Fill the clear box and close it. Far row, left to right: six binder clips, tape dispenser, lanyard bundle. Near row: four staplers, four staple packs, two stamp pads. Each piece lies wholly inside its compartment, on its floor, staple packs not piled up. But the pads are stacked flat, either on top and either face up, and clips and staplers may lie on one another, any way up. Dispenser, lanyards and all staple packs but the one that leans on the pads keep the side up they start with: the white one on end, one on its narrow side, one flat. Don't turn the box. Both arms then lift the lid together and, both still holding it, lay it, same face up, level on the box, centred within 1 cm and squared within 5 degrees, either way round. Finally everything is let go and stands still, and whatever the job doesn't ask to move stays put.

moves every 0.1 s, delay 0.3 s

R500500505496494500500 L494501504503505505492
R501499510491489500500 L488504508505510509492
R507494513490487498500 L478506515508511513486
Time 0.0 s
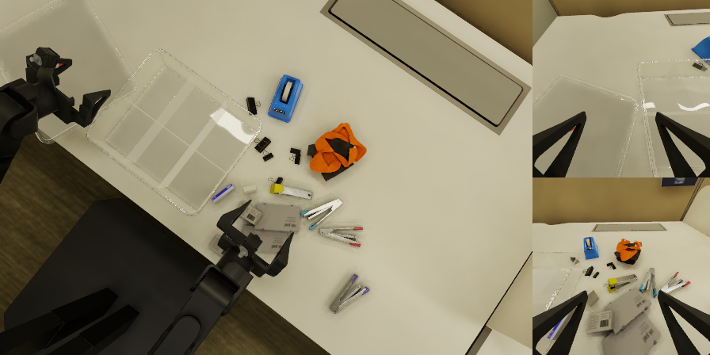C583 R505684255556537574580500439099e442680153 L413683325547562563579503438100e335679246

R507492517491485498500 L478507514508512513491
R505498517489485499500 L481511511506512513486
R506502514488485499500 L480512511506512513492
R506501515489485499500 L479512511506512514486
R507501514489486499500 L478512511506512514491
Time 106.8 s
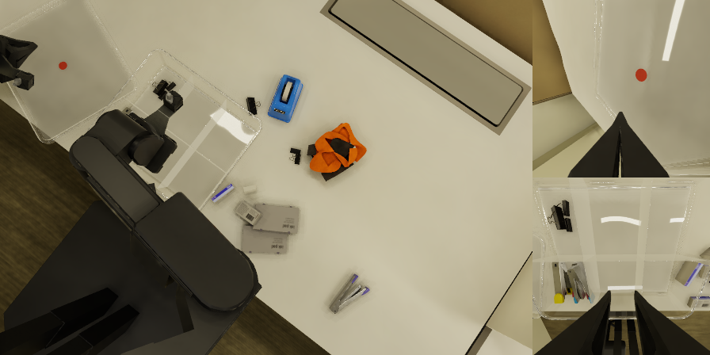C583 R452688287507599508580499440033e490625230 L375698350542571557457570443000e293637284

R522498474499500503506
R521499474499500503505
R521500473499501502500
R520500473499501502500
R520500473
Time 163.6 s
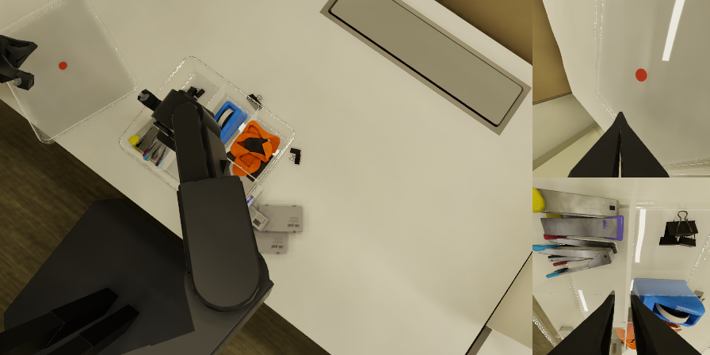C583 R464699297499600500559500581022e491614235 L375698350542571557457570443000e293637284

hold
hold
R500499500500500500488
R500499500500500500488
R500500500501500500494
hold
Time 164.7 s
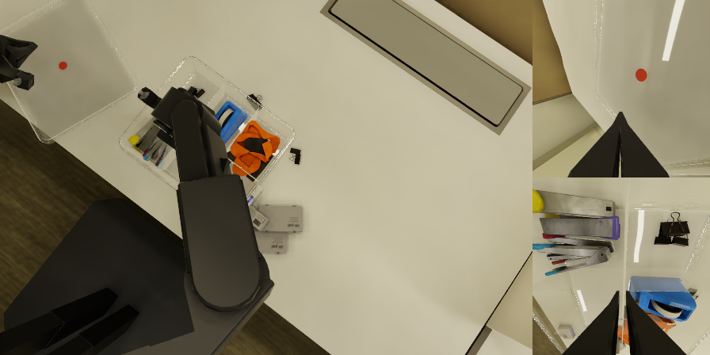C583 R465697298500600501558499581009e491613235 L375698350542571557457570443000e293637284

hold
hold
R501500500500501500490
R501500500500500500490
hold
hold
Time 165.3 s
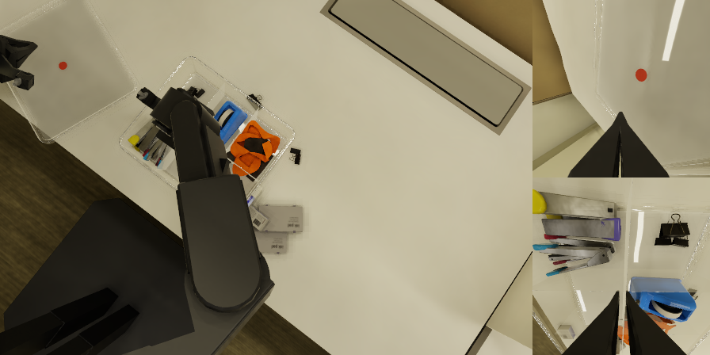C583 R464697298500600501559499581006e491613235 L375698350542571557457570443000e293637284

hold
R500499500
R500497500
R496497501
R492498503
R487498504
R483498504
R479499505
R475499506
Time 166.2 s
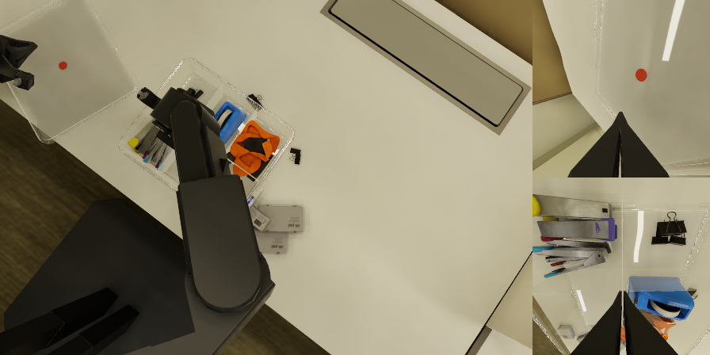C583 R465697298501600501559498581002e490613235 L375698350542571557457570443000e293637284

R473500505
R473500504
R473500504
R473500504
R478500503
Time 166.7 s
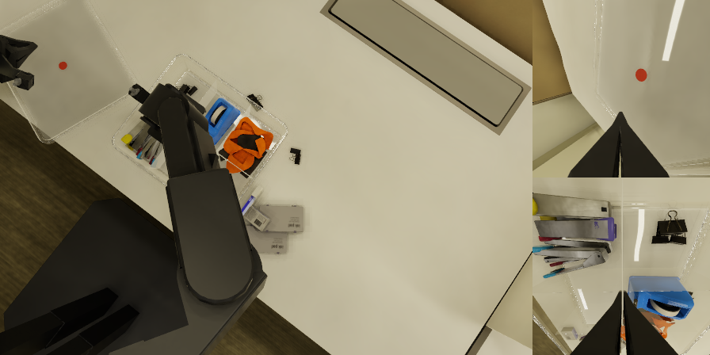C583 R460697300503600501559497581002e488613237 L375698350542571557457570443000e293637284

R479500503
R480500503
R479500503
R481500502
R482500502
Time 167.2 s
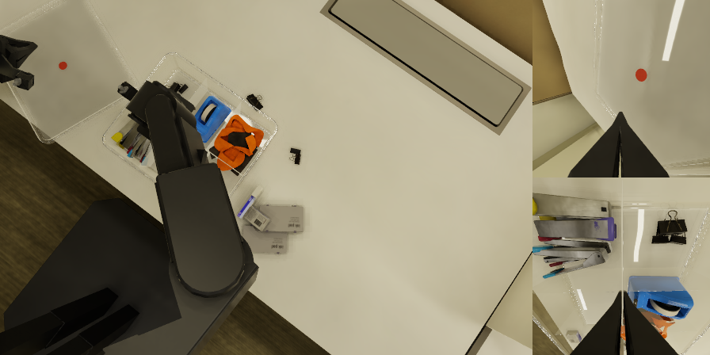C583 R455697301503600501558497581002e486614239 L375698350542571557457570443000e293637284

R482500502
R481500503
R483500503
R486502502
R489502501
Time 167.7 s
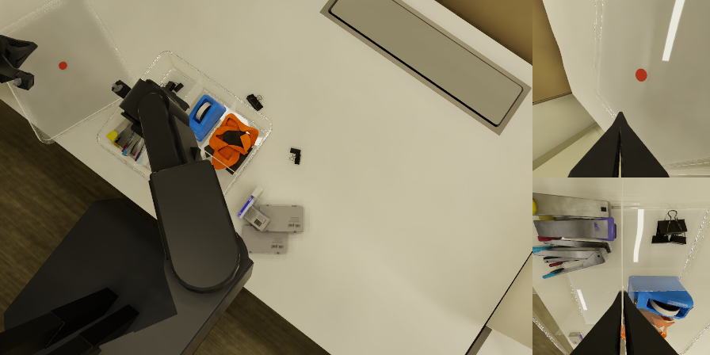C583 R453697302503600502558497581002e484614240 L375698350542571557457570443000e293637284

R490501501
R491501501
R490501501
R491501501
R492500502
R495500501
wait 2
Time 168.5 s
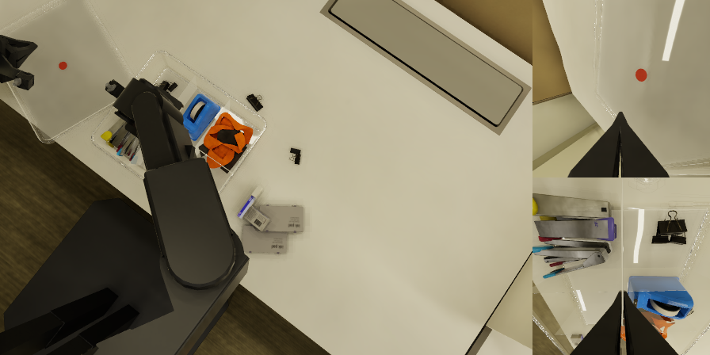C583 R449697302502600501557498582002e483615241 L375698350542571557457570443000e293637284

hold
R501498501
R501497501
R500498501500502500498
R499499500500504500498
R498499500500503500498
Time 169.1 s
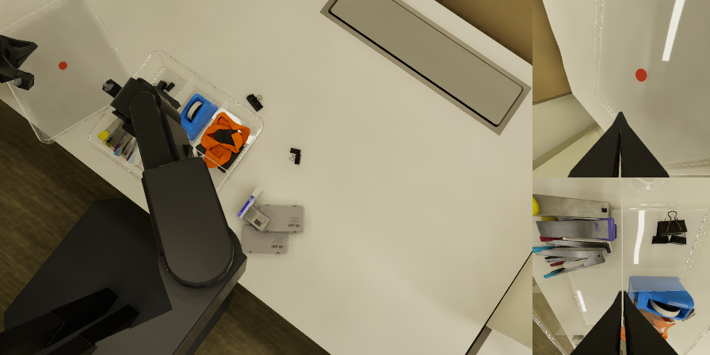C583 R448697302501600501558499582002e482615241 L375698350542571557457570443000e293637284

R497500500500503500498
R497501500
R497501499
R497501499
R498500499
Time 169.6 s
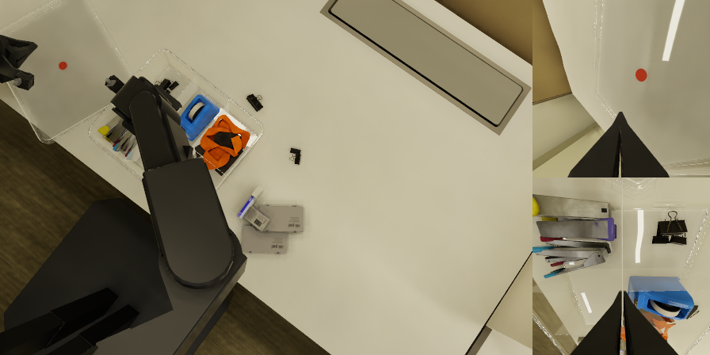C583 R449697303501600501564498577002e482616241 L375698350542571557457570443000e293637284

R498500500
R498500500
R498500500
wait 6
R499499499
R499498499
R498498499500497500498
R497499498500495500498
R498501499500497500498
hold
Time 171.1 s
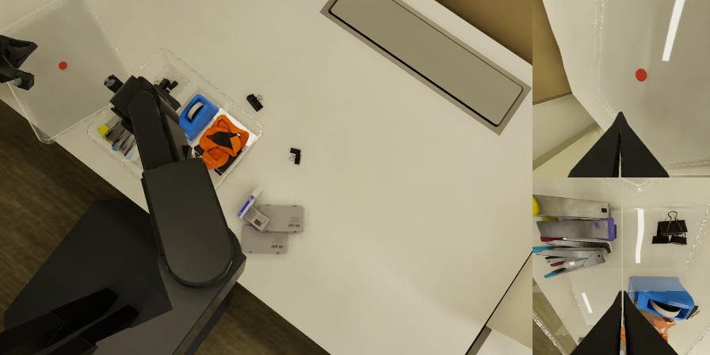C583 R448697303501600501563499578002e482616241 L375698350542571557457570443000e293637284

hold
hold
hold
hold
hold
hold
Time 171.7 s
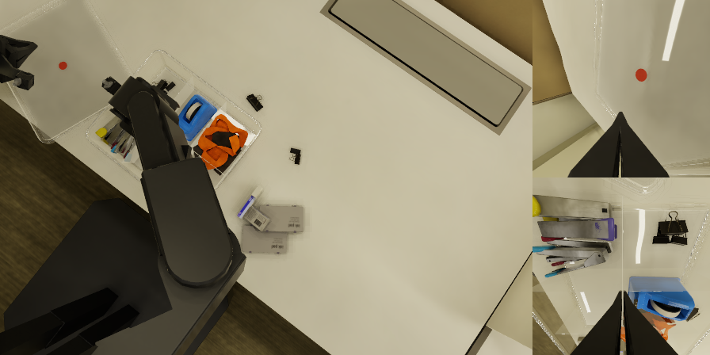C583 R447697302500600501561499579002e482616241 L375698350542571557457570443000e293637284

hold
R501500501500500499514
R501499501500500499514
R501491500500501500512
R503483500
R503474500
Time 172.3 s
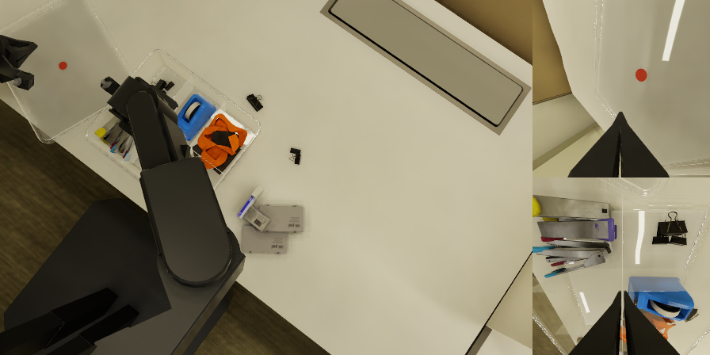C583 R446697303500600501560499580009e482615241 L375698350542571557457570443000e293637284

R504470500
R511469499502505501500
R515471497502509502500
R521482494503514503500e523486484
R525492494504517503500e522491483
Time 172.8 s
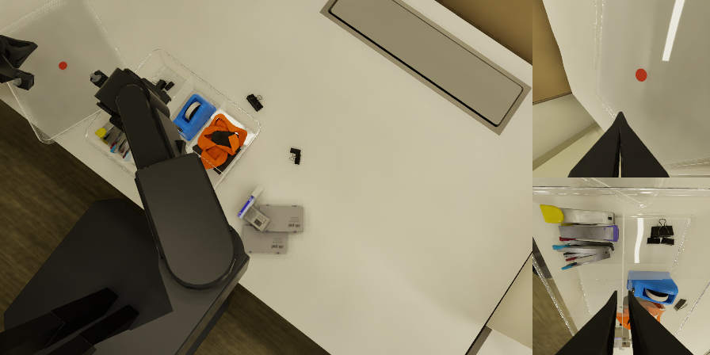C583 R446688303502600501561498579015e484611241 L375698350542571557457570443000e293637284

R528498490502516501500
R525503488502517503500
R523504489502517504500
R521505489502517504500
R520508488502518505500
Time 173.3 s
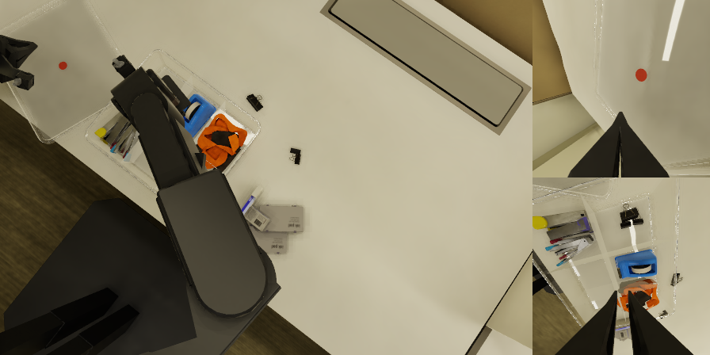C583 R458681303502600509582493557015e494608233 L375698350542571557457570443000e293637284

R519508487502518505500
R521508487502518505500e513506481
R521507487502517505500e512506482
R513506489499509502500
R511508489499509503500
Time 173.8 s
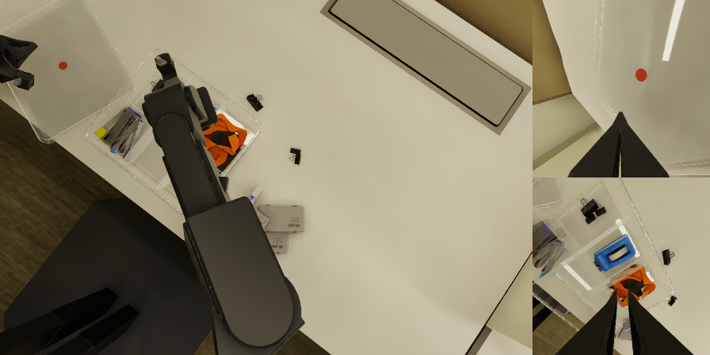C583 R469681302501599516595494531015e500610226 L375698350542571557457570443000e293637284

R511507491501512504500
R511508489501511504500
R508508489499507503500
R505510491499505503505
R503511492499505503505
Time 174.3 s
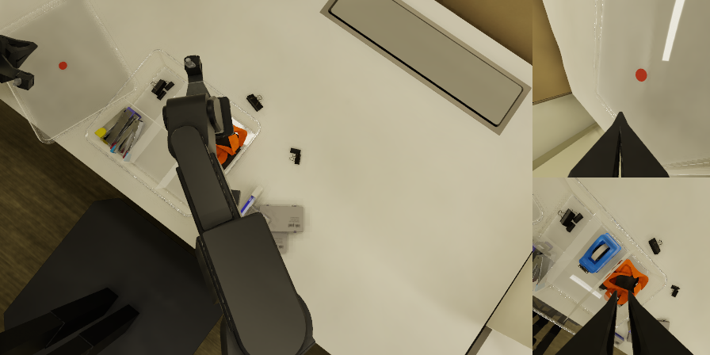C583 R477681300503598521599495509015e503611221 L375698350542571557457570443000e293637284

R504513491499505503500
R506513491499506503500
R508512491499506503500
R508512491499506503500
R507511491498505502500
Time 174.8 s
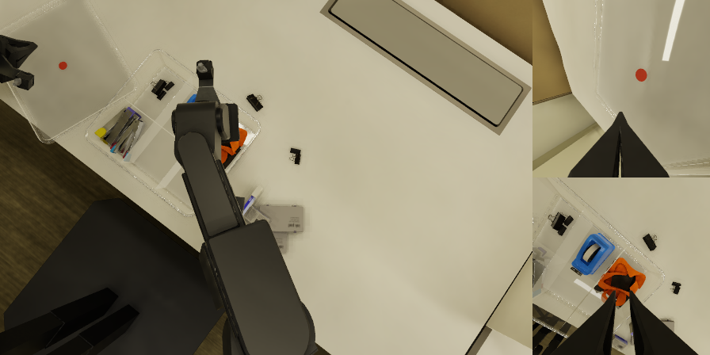C583 R479683299503597522600497503019e504613219 L375698350542571557457570443000e293637284

R504510491498503502500
R504508493498503502500
R504508492498502502500
R503508492498502502500
R504508492498503502500
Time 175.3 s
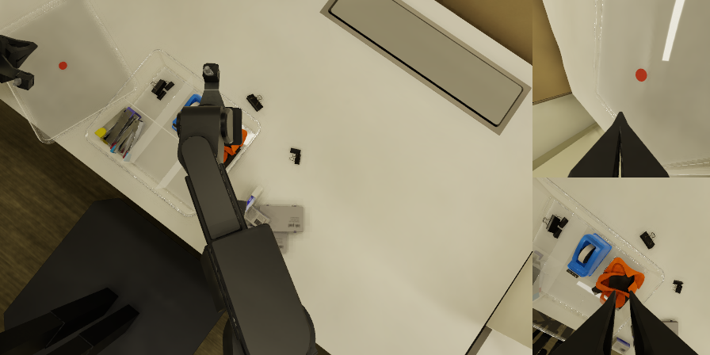C583 R480684299503597523600497499019e505614218 L375698350542571557457570443000e293637284

R503506494
R502503497
hold
hold
hold
hold
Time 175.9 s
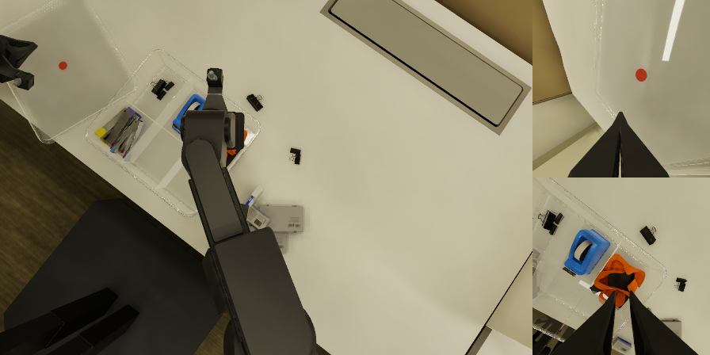C583 R480686297501598522600499497019e504616218 L375698350542571557457570443000e293637284

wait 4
R498509502498504500489
R496517504496508500489
R492522505497505501493
R487519505499501501500
R494517502
R498516502
R497510502
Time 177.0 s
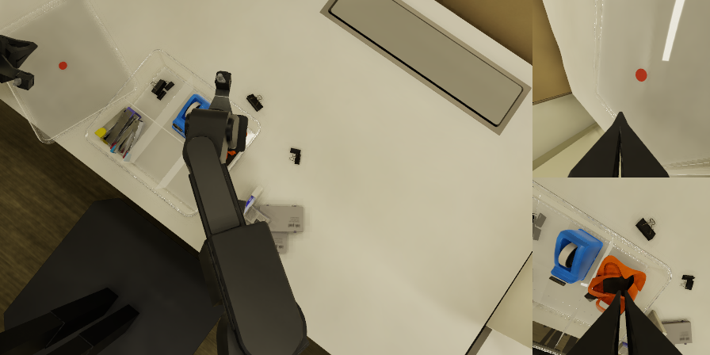C583 R480693298502598518599500489004e502619219 L375698350542571557457570443000e293637284

R495508504
R495507506
R495506505
R497503504
R498502506
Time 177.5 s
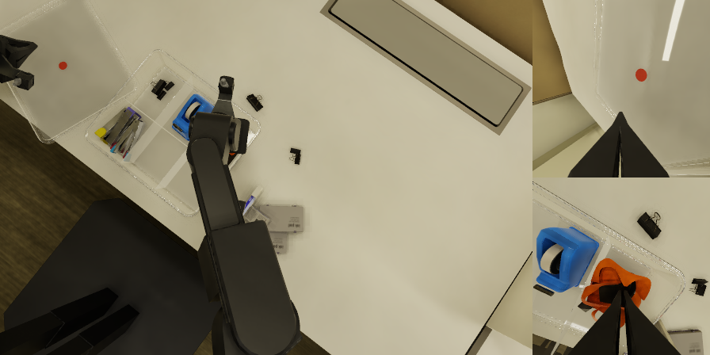C583 R482698298503598518599500487004e500621220 L375698350542571557457570443000e293637284

R499501508
R500501509
R501500509
R501499510
R500498508
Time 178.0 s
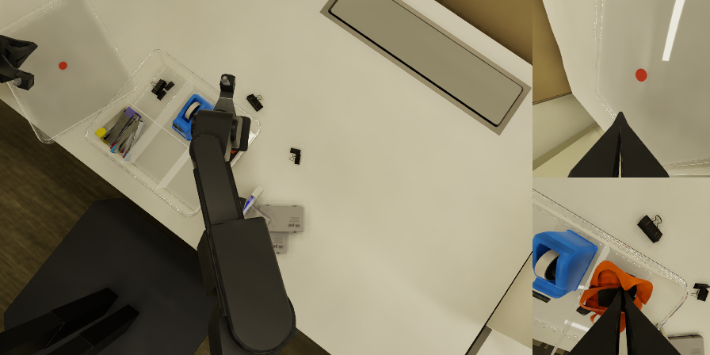C583 R482699299502598518599500487004e499622221 L375698350542571557457570443000e293637284

R499497507
R498497505
R498497505
R498497505
R498497505
